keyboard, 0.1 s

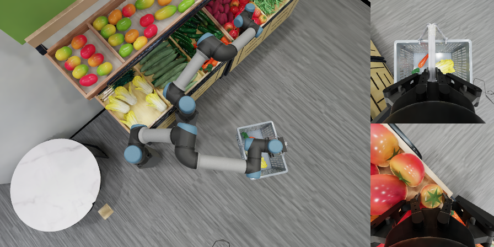R 484 1552 1085, -1 98 -22, -1 -22 -98, 56. L 555 1331 108, 26 96 5, 20 0 -98, 17. Camera 1839, 0 98 20, 100 0 0

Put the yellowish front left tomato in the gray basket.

R> r26 s3 x40 L> x17
